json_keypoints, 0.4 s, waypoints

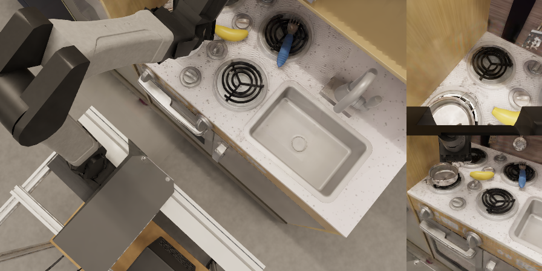R 380 39 152, 60 42 -68, 57 -82 -1, 37. Camera 96 -237 884, 14 13 -98, 67 -74 0
{"arm": {"points": [307.6, -11.6, 233.7, 363.4, 62.6, 152.3, 395.9, 15.7, 151.9]}}

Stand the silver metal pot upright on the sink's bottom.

{"arm": {"points": [318.7, -3.8, 215.0, 378.7, 68.6, 135.0, 410.0, 19.7, 135.3]}}
